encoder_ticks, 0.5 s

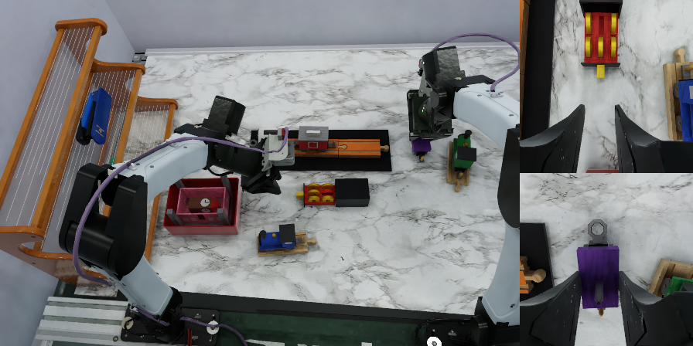R joints 10 113 83 -33 3 7, 441 -226 44, 44 4 -90, 5 -100 -2, 38. L joints -20 96 60 -30 46 58, 299 93 71, 3 -77 -63, -100 -5 1, 30. Camera -128 5 865, 49 14 -86, 8 -99 -12
2160,3331,2996,1677,2081,2127,38,1826,3136,2727,1708,2572,2705,30

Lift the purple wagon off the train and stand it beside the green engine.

2164,3351,2995,1710,2112,2124,0,1826,3136,2727,1708,2572,2705,30
